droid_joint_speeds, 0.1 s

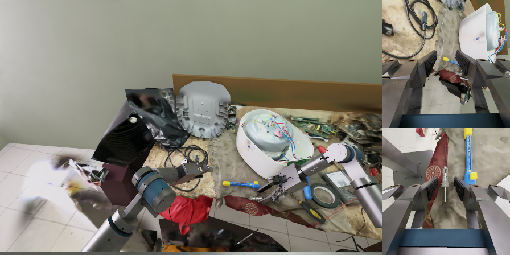R joints 129 -55 -112 -70 66 94 -76, 430 -314 38, 4 42 -91, 99 -10 0, 39. L joints -89 -112 141 -103 16 72 -63, 479 -63 149, 50 -51 -70, 12 -76 64, 44. Torso joints 232. Base. Camera 51 0 808, 73 0 -68, 0 -100 0

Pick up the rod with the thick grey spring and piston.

[-0.01, -0.01, -0.01, 0.02, 0.00, -0.03, -0.01, 0.64, 0.00, 0.00, 0.00, 0.00, 0.00, 0.00, 0.00, 0.53, 0.000, 0.000, 0.000, 0.00]
